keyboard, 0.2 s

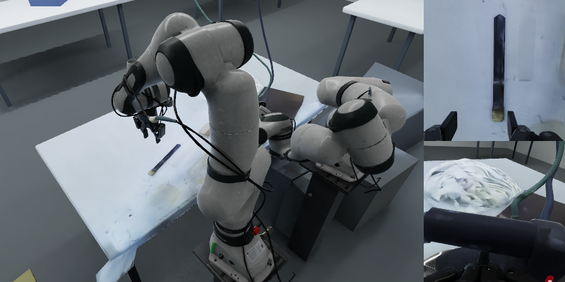R 189 879 1139, 5 42 91, 99 -16 2, 0. L -248 805 894, 0 100 0, 87 0 -50, 60. Camera 950, 0 68 74, 100 0 0

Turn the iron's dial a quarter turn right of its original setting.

R> d5 s9 L> x1
